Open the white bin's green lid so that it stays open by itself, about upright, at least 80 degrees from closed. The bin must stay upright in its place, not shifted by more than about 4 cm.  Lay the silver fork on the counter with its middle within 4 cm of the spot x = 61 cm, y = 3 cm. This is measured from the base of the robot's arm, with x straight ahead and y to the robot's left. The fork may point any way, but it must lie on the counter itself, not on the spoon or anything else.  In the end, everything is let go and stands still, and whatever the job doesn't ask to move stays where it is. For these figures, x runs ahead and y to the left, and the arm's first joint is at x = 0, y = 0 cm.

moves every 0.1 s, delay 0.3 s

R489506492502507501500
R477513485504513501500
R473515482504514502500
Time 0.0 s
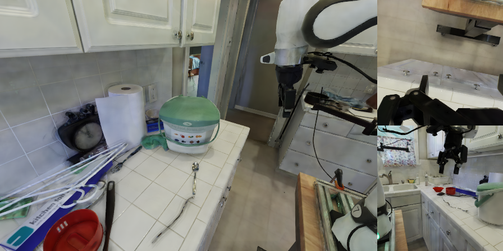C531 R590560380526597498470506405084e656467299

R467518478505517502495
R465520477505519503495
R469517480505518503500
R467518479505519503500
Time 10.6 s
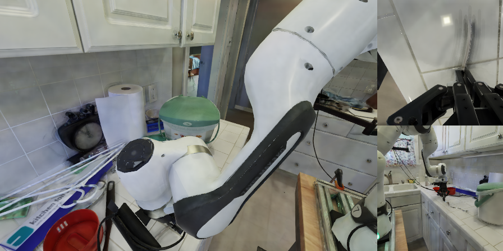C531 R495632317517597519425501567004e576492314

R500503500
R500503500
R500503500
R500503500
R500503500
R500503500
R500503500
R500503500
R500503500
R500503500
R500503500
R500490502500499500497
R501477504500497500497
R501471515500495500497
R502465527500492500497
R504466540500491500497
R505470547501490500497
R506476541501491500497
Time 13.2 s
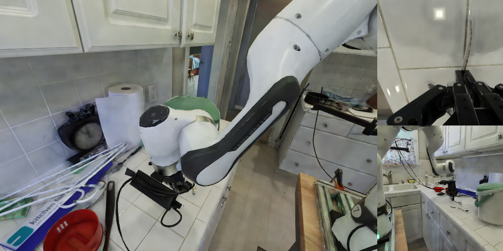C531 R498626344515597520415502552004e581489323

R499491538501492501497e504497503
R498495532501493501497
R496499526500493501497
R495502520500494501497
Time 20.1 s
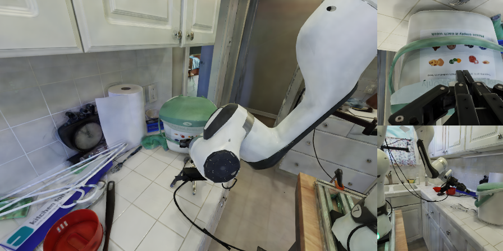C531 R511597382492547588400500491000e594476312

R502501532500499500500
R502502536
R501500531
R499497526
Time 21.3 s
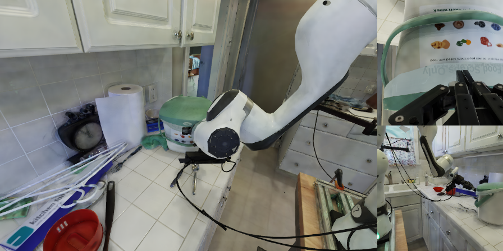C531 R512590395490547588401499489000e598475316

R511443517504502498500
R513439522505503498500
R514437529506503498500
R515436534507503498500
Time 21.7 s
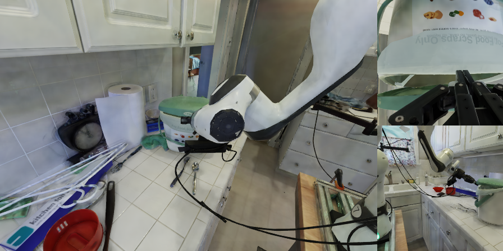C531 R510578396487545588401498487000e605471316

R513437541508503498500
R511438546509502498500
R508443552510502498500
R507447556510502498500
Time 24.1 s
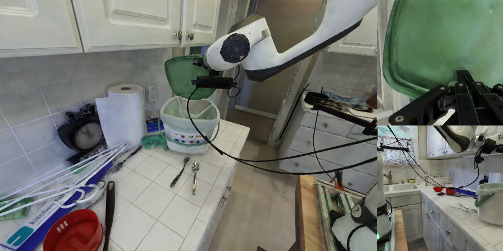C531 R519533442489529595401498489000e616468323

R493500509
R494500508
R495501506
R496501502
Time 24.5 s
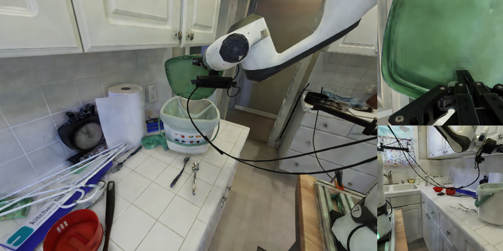C531 R518533443489529595401499489000e616468323

R498501500
R500501498
R501500498
R502500498
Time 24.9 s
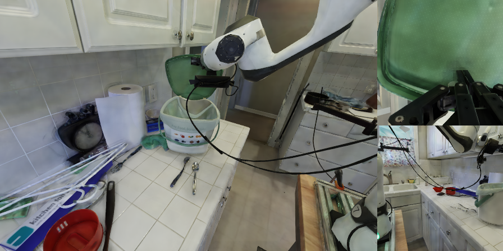C531 R517533445489528595401501489000e613469324

R502500498
R502500498
R502500498
R502500498
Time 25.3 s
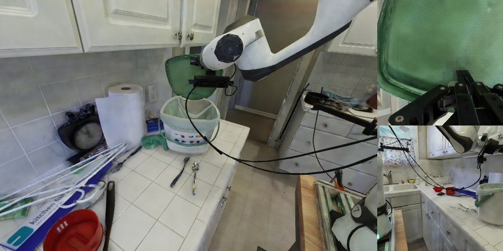C531 R516533445490528595401501489000e613469324

R502500498
R502500498
R502500498
R502500498
R502500498
R502500498
R502500498
R502500499
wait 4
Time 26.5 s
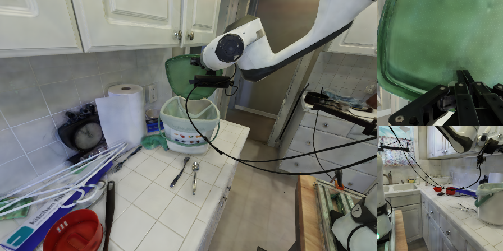C531 R517533445490529595401500489000e613469324

hold
R503500487501500500514
R506500473501500500513
R508501459501500500534
R510500451501500501524
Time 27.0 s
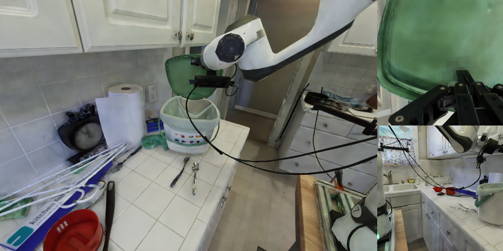C531 R517533444490529595401500489002e614469323

R509499460501500501522
R511500461500501502538
R512502464500501502529
R511503465500501502524
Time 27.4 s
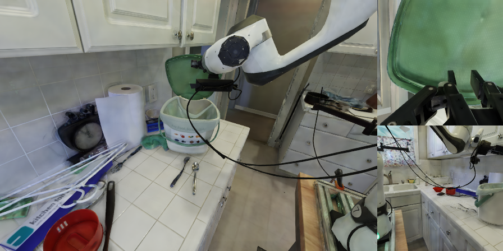C531 R518534434490529595401502489027e618467321

R508502474500501502519
R507501478500501503534
R506501482500501503524
R506501483501501503524
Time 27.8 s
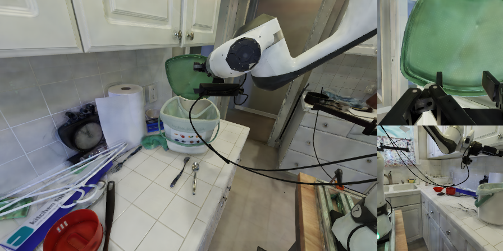C531 R520535424490529595401503489056e625466318

R504501484501501503515
R503500485501501502505
R503500487
R502500488
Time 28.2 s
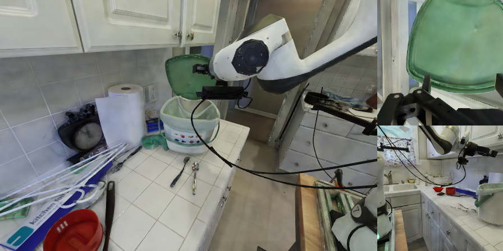C531 R522535419490529595401502488082e628465317

R502500489
R502500490500501503500
R501499493500501503500
R501499495500501503500
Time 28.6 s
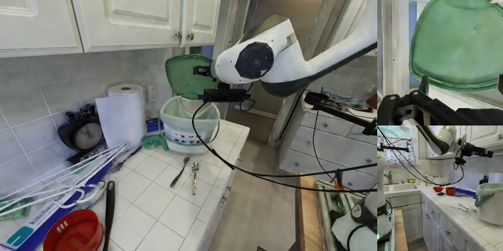C531 R523536415490528595401503488084e630465316

R500499497500501503500
R500499498500501503500
R499499499
R499499499
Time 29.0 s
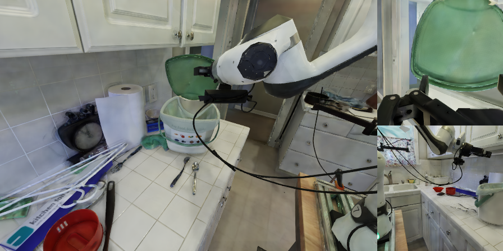C531 R523536413489529595401503488084e631465316

hold
hold
hold
hold
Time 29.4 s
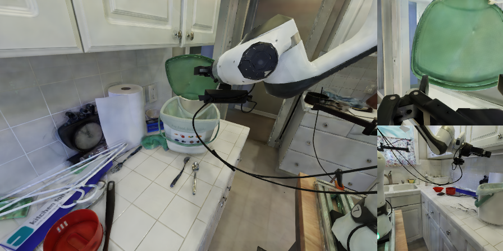C531 R523536413489529595401501489084e631465316

hold
hold
hold
hold
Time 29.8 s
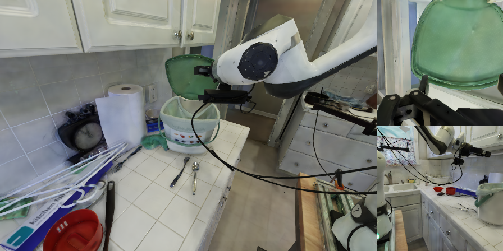C531 R523535413490528595401500489084e631465316

hold
hold
hold
hold
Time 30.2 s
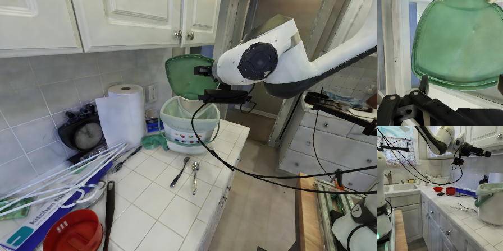C531 R524536413490528595401500489084e631465316

hold
hold
hold
hold
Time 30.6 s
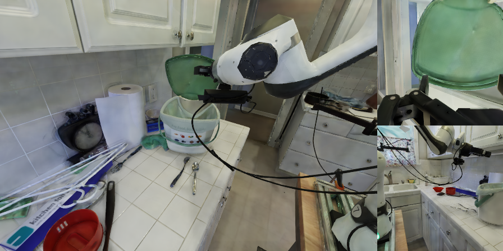C531 R523536413490528595401500489084e631465316

hold
hold
hold
hold
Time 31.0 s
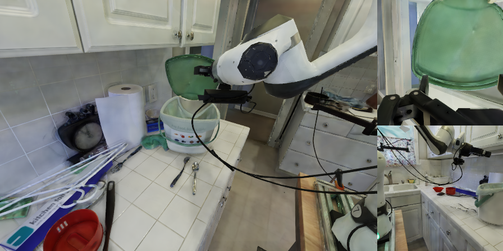C531 R523536413490528595401500489084e631465316

done
